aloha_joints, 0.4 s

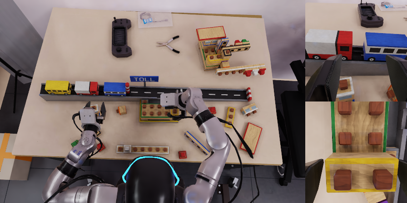R joints -95 -43 81 34 30 24 72, 349 -78 80, -3 33 -94, 100 5 -1, 81. L joints -4 68 1 -31 -73 16 33, 332 235 144, 97 3 -26, 3 -100 0, 51. Camera 49 -6 985, 34 2 -94, 6 -100 0
[-0.062, 1.179, 0.010, -0.539, -1.277, 0.286, 0.582, 0.63, -1.657, -0.746, 1.421, 0.596, 0.527, 0.418, 1.257, 0.99]

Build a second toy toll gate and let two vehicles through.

[-0.062, 1.179, 0.010, -0.539, -1.277, 0.286, 0.582, 0.63, -1.664, -0.746, 1.419, 0.601, 0.529, 0.417, 1.261, 1.00]
